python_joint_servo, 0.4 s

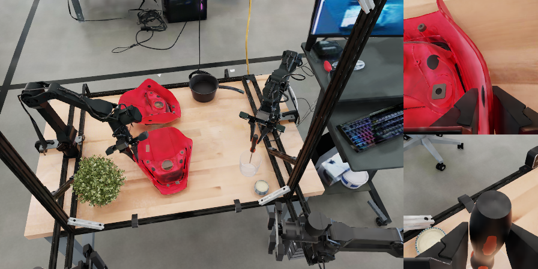R joints 56 39 40 -34 0 0, -208 -311 221, -67 47 -57, 57 82 1, 23. L joints -9 82 46 -27 31 73, -142 162 109, -57 -31 -76, -9 94 -32, 6. Camera -888 5 1172, 61 -10 -79, -16 -99 0
right.servo_j([0.970, 0.680, 0.692, -0.598, -0.003, 0.000])
right.gripper.move(0.023)
left.servo_j([-0.156, 1.426, 0.809, -0.466, 0.536, 1.281])
left.gripper.move(0.006)

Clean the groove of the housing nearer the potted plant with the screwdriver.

right.servo_j([0.857, 0.739, 0.997, -0.845, -0.030, -0.017])
right.gripper.move(0.000)
left.gripper.move(0.000)
